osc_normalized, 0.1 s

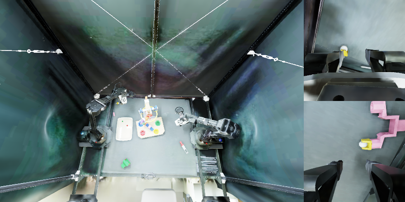R 123 -293 65, 3 -10 -99, 37 -92 10, 35. L 340 320 56, -12 25 -96, -91 -42 0, 38. Camera -218 19 1240, 44 -2 -90, 1 -100 2

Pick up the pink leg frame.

[-0.005, -0.023, -0.002, 0.018, 0.015, -0.109, -0.12, 0.000, 0.000, 0.000, 0.000, 0.000, 0.000, -0.26]
